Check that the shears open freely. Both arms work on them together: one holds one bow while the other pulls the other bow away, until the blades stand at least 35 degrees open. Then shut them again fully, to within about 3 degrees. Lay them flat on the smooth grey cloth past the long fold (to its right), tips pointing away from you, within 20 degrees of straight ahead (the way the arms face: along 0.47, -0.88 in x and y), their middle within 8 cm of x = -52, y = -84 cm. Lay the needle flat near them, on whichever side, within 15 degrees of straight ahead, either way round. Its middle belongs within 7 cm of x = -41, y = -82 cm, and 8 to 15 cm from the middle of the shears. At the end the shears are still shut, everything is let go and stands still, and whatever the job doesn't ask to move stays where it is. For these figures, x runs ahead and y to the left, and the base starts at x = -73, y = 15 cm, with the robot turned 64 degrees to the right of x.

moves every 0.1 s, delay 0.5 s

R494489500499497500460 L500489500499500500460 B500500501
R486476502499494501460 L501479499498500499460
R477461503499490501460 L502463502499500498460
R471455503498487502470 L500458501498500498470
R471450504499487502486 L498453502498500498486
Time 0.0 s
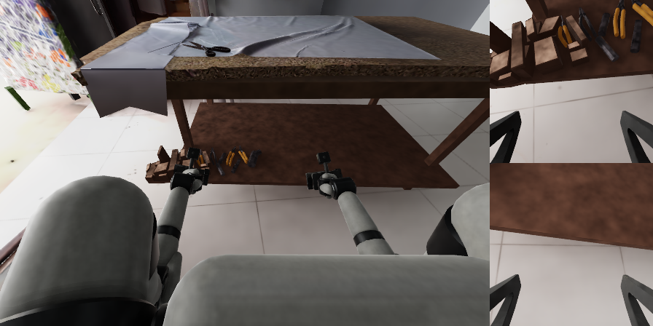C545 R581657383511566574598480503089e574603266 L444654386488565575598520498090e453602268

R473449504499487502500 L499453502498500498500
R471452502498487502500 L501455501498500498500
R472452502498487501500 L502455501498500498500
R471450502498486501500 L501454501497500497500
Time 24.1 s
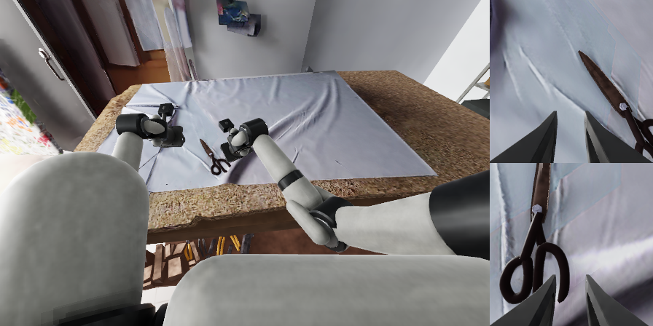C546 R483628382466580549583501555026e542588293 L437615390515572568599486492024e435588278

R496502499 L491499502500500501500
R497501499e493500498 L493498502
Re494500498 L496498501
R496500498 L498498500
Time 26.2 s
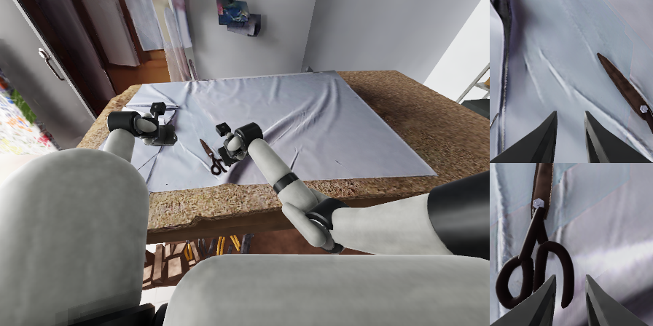C546 R481632382468581549583498556026e540589292 L430615392513572568599489493024e432585279

R501506500
R501504501
R502504500500499499475
R501502500500500499475
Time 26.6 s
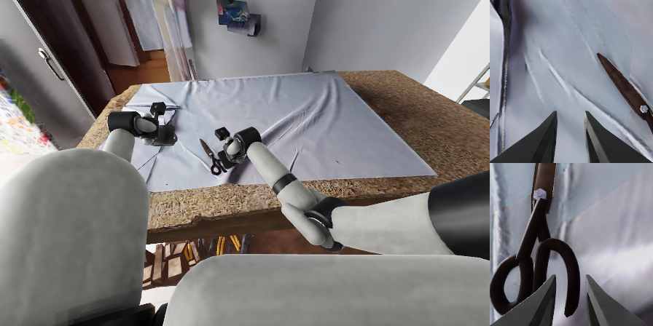C546 R480637381468582547582499558026e540588292 L430615392513572568599489493024e432585279

R502502500500500499488
R502502500500500499488
R502502501500500499488
R502503500
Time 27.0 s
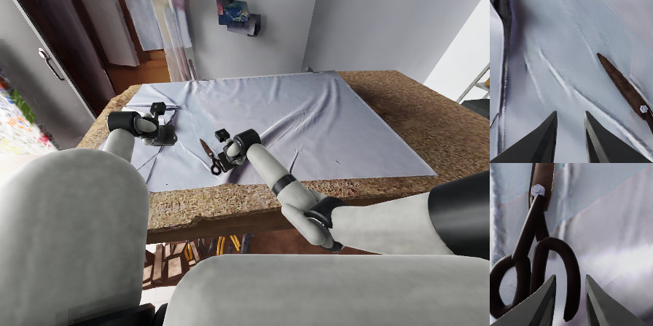C546 R480638381468582547582499558019e540588292 L430615392513572568599489493024e432585279

R502502500
R501490500499500502490 L514498498
R501480500497500504490 L528497496500500498500
R506475503498503507490 L538497495501500496500
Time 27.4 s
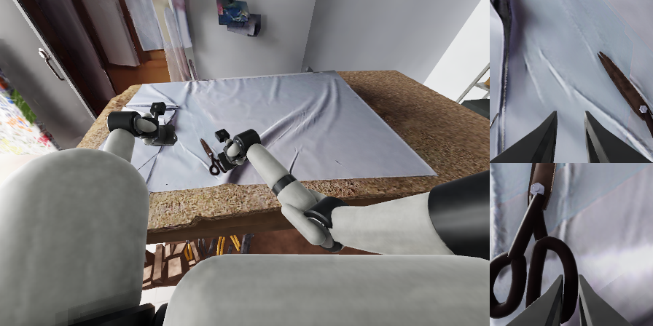C546 R480638381467582547582499558013e540588292 L430615392513572568599489493024e432585279

R509471508501505509490 L540502492500500495500
R510469510502506509490 L539502491499500495500
R505478506501504506490 L527500495500500497500
R510484508503506505490 L527499495500500497500
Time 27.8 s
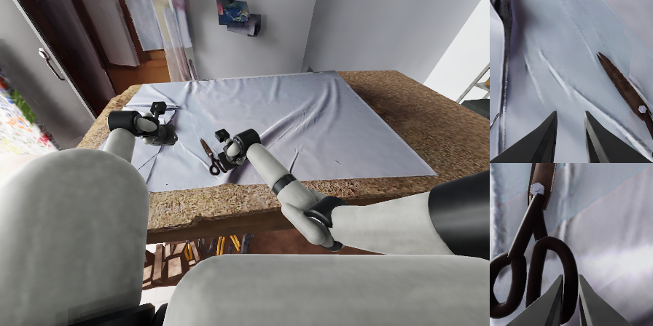C546 R481638381467583545581500558013e540588292 L432614392512572568599490493024e433585279

R517487510504509506490 L532500493500499497500
R523487513506511506490 L542499492500500495500
R513488509505507505490 L529501494500501496500
R511487509504507505490 L526500495500500497500e526511499
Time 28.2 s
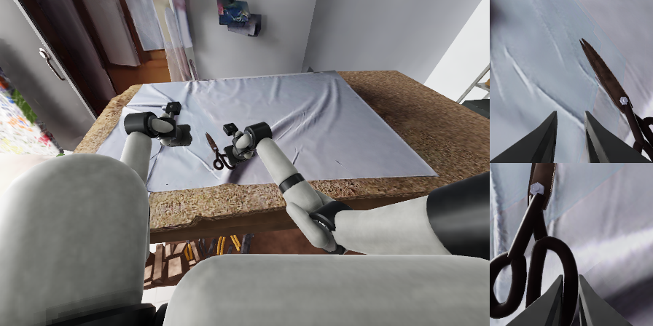C546 R485632382463581545584509553013e542590291 L446613390517571569599485492024e440591279

R516484513506509506490 L531499494500499497500e534513499
R522482516507511507490 L543498493500501494500
R512484510505507505490 L529499494500501496500
R516486510505508505490e492505491 L522502495
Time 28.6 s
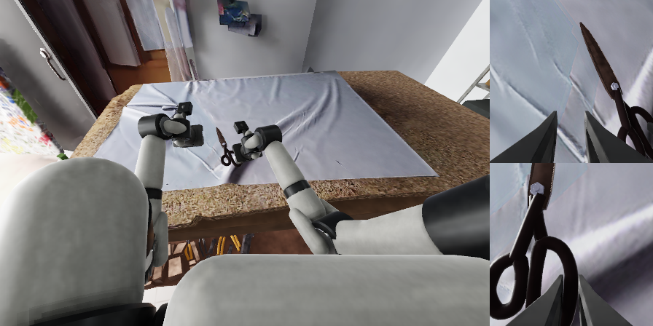C546 R493632384465578552589511543013e543594287 L458612388519570569598481492024e448596279

R518484513507510506490e489506490 L523503495500498499500e528507497
R520483515507511507490 L529502495e531507497
R510484509505506505490 L522501496500501497500
R502483507504503503490 L516501497
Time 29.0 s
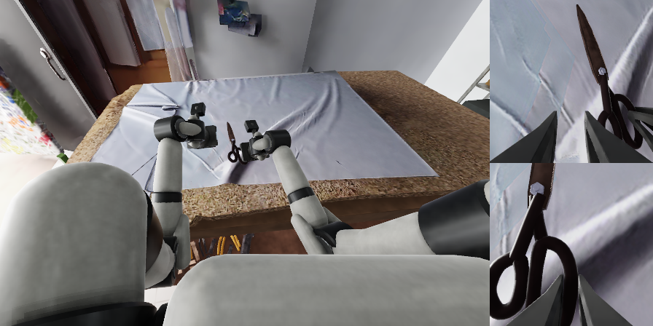C546 R500631387467574559593515533013e543597284 L471612386523568569597477490024e458600278

R500483507504501502490 L514502497
R499483507503501502490 L514502497e519502498
R499484506503501502490e493497500 L510501498e520501498
R499484506503501502490e492497500 L512500497
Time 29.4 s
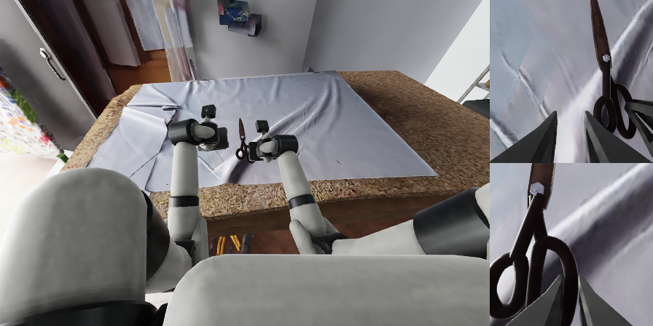C546 R507631389471570566596517523013e541600280 L478613385522568570597477492024e466602278

R498485504503500502490 L512500497
R499488504 L508501497
R499492502 L509501498
R499495501 L507501498
